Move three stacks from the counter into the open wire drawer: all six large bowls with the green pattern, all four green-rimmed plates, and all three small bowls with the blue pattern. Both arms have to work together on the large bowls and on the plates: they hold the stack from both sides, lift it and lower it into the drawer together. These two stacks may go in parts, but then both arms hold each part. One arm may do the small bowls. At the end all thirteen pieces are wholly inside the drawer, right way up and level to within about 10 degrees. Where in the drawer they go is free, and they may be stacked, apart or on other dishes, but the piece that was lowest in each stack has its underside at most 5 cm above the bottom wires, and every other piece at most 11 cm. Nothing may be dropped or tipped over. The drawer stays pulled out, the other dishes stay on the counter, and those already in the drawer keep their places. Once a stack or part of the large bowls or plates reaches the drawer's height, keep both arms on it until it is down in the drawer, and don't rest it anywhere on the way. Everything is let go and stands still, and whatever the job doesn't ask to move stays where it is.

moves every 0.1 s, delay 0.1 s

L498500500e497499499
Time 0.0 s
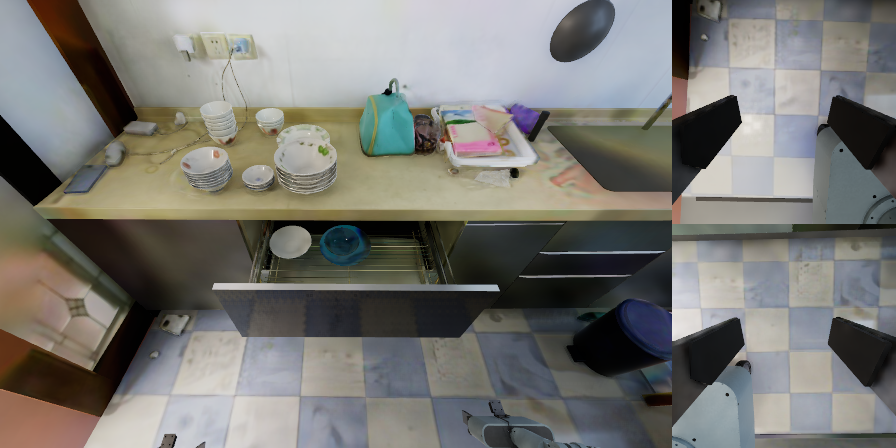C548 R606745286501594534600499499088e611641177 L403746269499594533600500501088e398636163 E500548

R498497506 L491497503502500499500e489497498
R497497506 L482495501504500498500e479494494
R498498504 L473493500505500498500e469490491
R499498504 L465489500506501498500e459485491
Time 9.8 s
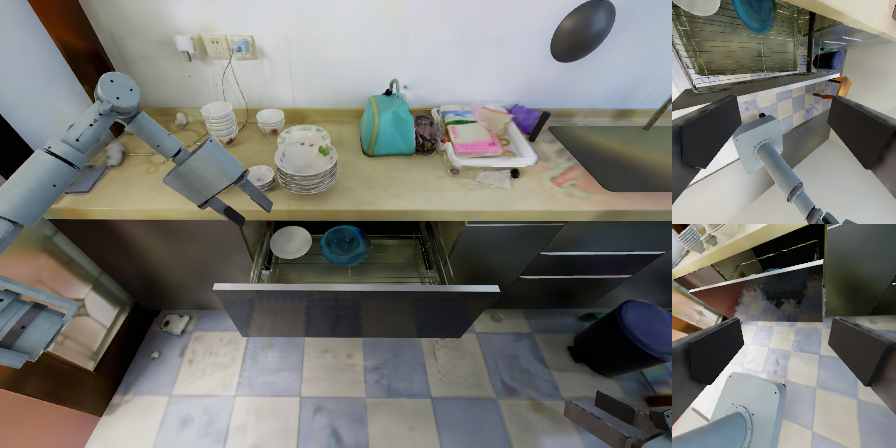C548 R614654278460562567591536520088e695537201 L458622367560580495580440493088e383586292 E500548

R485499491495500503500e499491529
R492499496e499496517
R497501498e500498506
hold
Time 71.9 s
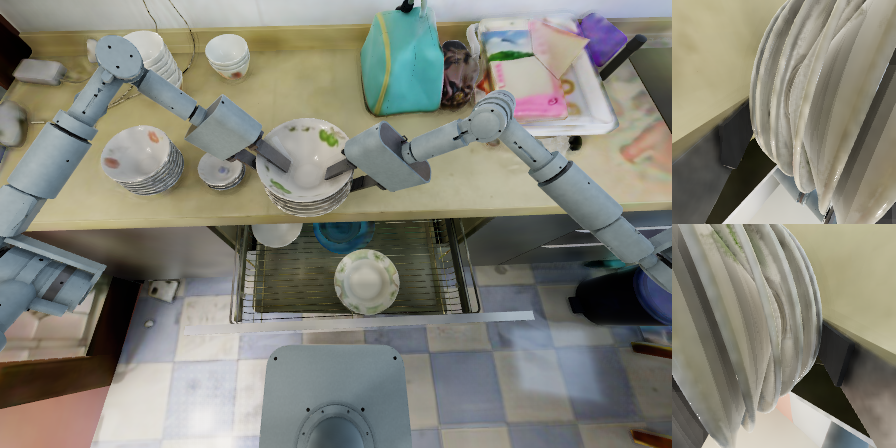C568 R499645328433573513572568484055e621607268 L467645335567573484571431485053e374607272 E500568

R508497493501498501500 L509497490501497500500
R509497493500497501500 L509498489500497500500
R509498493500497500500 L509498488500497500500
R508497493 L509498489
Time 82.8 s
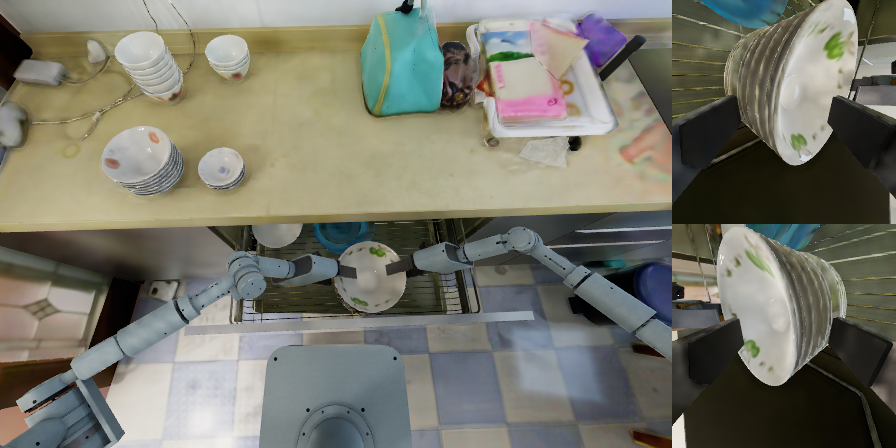C568 R540707290431572494572569506089e645620230 L502707287569572505572431505088e383637226 E500568

hold
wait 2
R505488504e507495501
R519459510500502501500e525480501
R534425513501503502500e545461499
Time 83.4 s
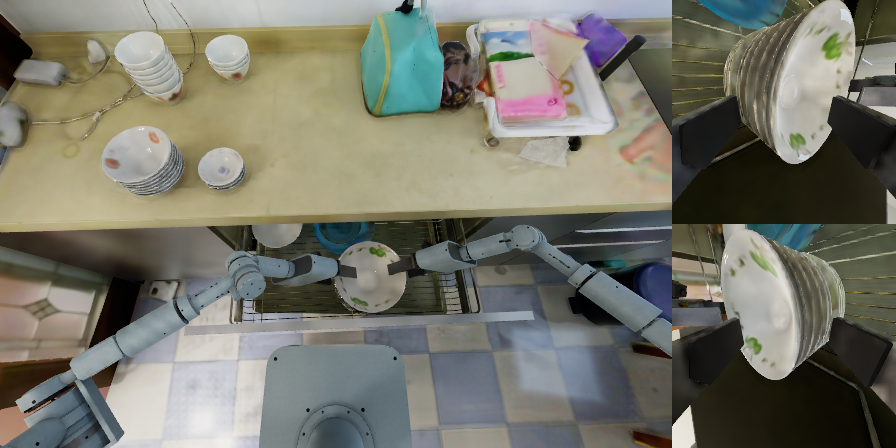C568 R543699292430571494571570505089e651614230 L501707287569573505572431505088e382637226 E500568

R541406505e554446496
R539405491501499499500e552441493
R531422481500498498500e541446491
R519452483e525464493
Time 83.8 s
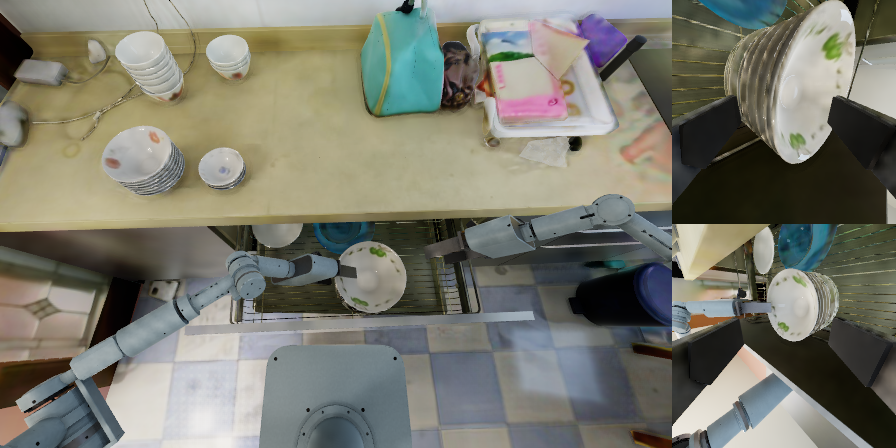C568 R558661289430571494571570504089e667597228 L501707287569573505572431505088e382637226 E500568

R508482493e510485496
R502497499
hold
hold
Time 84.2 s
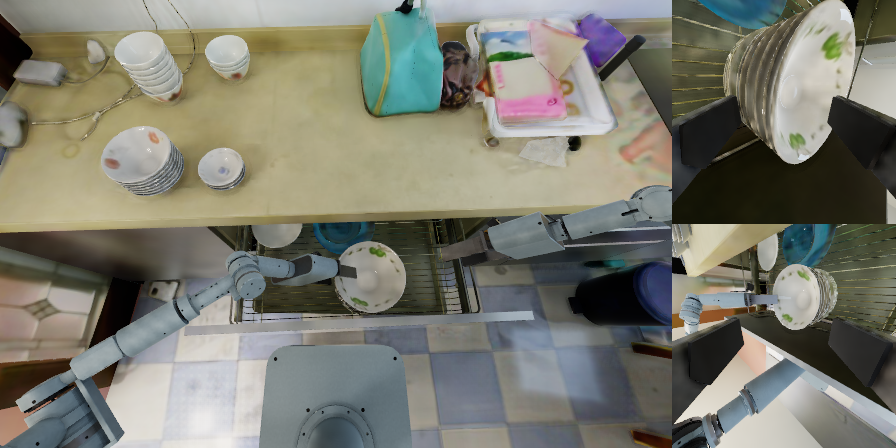C568 R560657287431572494572570505089e672590226 L501707287569573505572431505088e382637226 E500568

hold
L498493504500499500500e498500499
L490473513499496501500e495499499
L478449524499491502500e490498499
L466431533499487502500e487498499
L453422537500483503500e486497500
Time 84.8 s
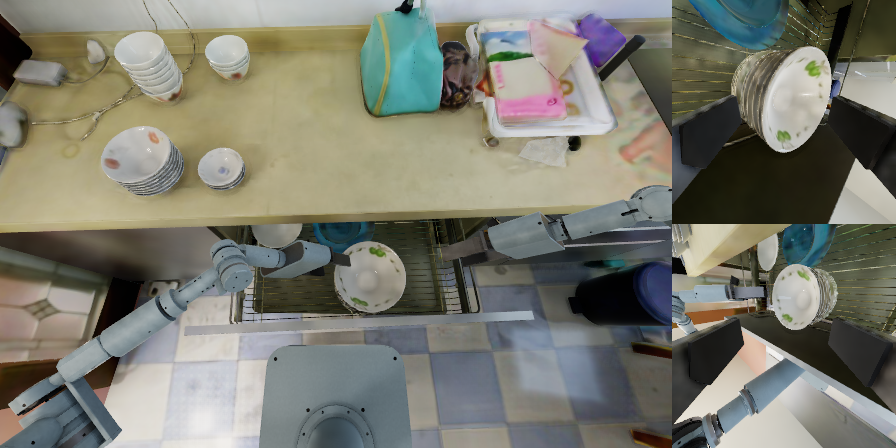C568 R560657287431572494572570505089e672590226 L493688296565575511573434516088e379636226 E500568

L443420537501480503500e485497500
L441427531502479503500e487497500
L448441522503482502500e490498500
L467463512502489501500e494499499
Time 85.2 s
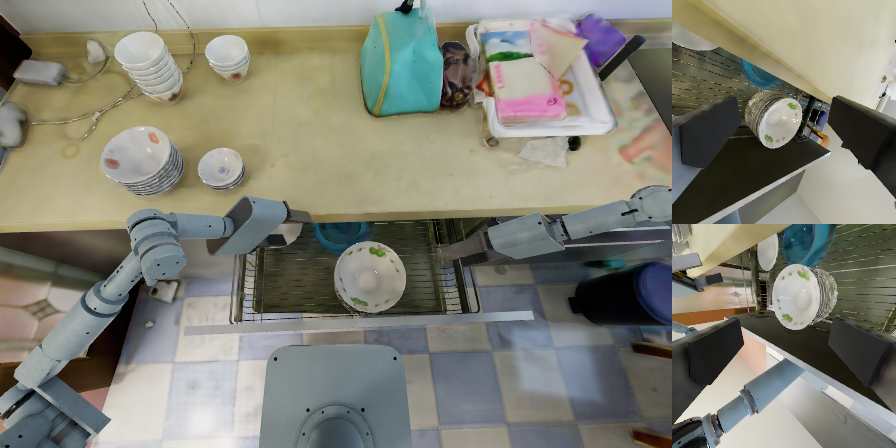C568 R560657287431572494572570505089e672590226 L469658309556577531568436536088e374635226 E500568

L487486504501496500500e498499501
L498497501
hold
hold
